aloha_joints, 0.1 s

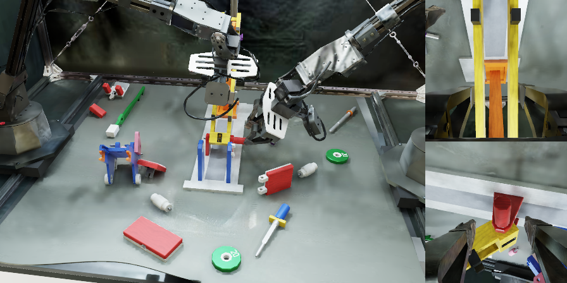R joints 0 3 41 -45 22 -144, 56 -67 69, 24 48 -84, -96 2 -27, 42. L joints 3 27 -11 33 76 84, 146 -2 137, 50 3 -87, -1 100 3, 47. Camera -745 -87 587, 82 11 -56, 13 -99 0
[0.057, 0.468, -0.183, 0.574, 1.332, 1.458, 0.71, -0.004, 0.049, 0.723, -0.790, 0.376, -2.517, 0.63]

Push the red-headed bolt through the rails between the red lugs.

[0.057, 0.468, -0.183, 0.574, 1.332, 1.458, 0.06, 0.010, 0.033, 0.728, -0.769, 0.392, -2.538, 0.64]
